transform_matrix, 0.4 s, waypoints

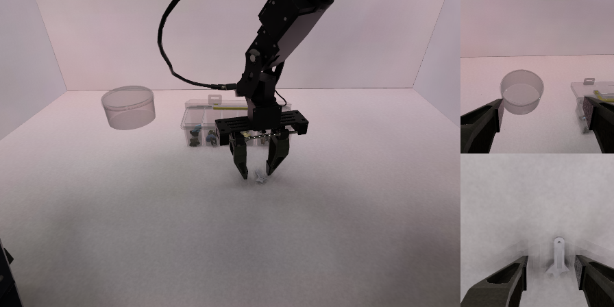R 283 -35 24, 0 0 -100, 24 -97 0, 38. L 270 268 335, 90 -12 -42, -9 -99 10, 69. Camera -101 11 337, 81 1 -59, 1 -100 -1
right matrix: 0.972 0.235 -0.001 0.283 0.235 -0.972 0.001 -0.035 -0.001 -0.001 -1.000 0.024; gripper: 0.038
left matrix: 0.429 -0.089 0.899 0.270 0.049 -0.991 -0.121 0.268 0.902 0.096 -0.421 0.335; gripper: 0.069

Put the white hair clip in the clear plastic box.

right matrix: 0.972 0.236 -0.002 0.286 0.236 -0.972 0.000 -0.036 -0.002 -0.001 -1.000 0.011; gripper: 0.032
left matrix: 0.429 -0.089 0.899 0.270 0.046 -0.992 -0.121 0.268 0.902 0.094 -0.421 0.335
